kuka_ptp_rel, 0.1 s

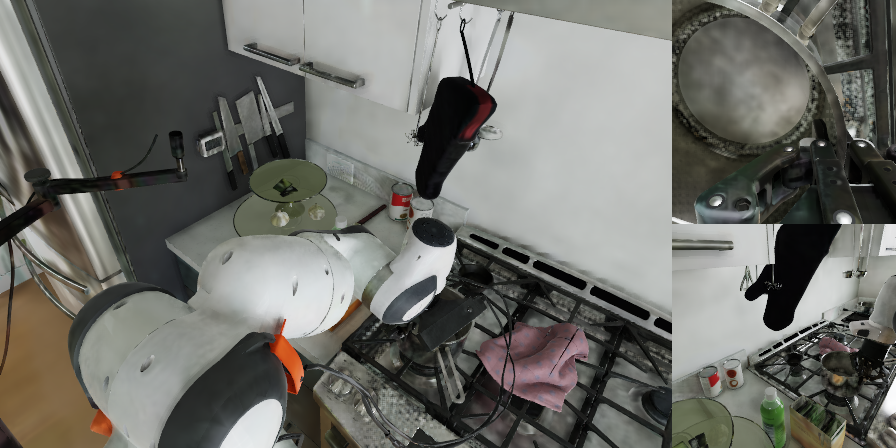R joints -5 -27 12 -154 16 136 -85, 409 68 121, 13 12 -98, -98 18 -11, 9. Camera -117 -214 892, 56 53 -63, 70 -72 2

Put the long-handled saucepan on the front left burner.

PTP_REL {A1 -0.07, A2 0.51, A3 -0.08, A4 0.31, A5 -0.03, A6 0.15, A7 -0.60}
GRIP(40.5)
